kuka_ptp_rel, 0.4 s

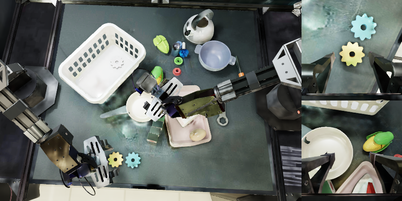R joints 15 21 13 -46 48 76, -6 8 60, 45 39 -81, 80 -57 17, 64. L joints -43 16 22 23 46 98, -231 132 32, 11 -29 -95, -92 -40 1, 62. Camera -285 5 848, 31 1 -95, 5 -100 0

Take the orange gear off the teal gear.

L: PTP_REL {A1 -0.57, A2 0.80, A3 1.54, A4 2.87, A5 -2.75, A6 -0.99}
L: GRIP(64.2)
